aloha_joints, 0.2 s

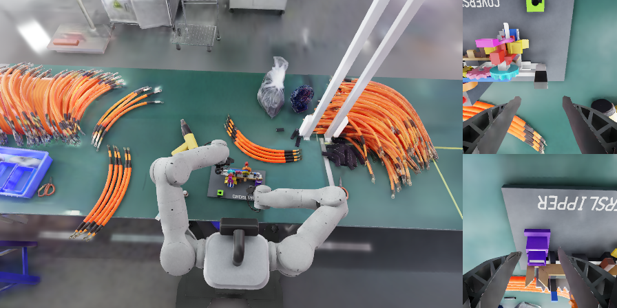R joints -5 -45 -33 -117 -53 8 61, 408 -132 61, 50 -3 -86, 5 100 0, 53. L joints -32 -79 59 -88 3 -24 -30, 506 89 170, 26 -1 -97, 6 100 0, 58. Camera -104 26 1395, 48 0 -88, 3 -100 1
[-0.563, -1.371, 1.031, -1.537, 0.060, -0.422, -0.524, 0.71, -0.086, -0.789, -0.572, -2.044, -0.922, 0.133, 1.061, 0.64]

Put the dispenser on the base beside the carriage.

[-0.563, -1.371, 1.031, -1.537, 0.060, -0.422, -0.524, 0.71, -0.051, -0.763, -0.562, -2.090, -0.903, 0.124, 1.092, 0.64]
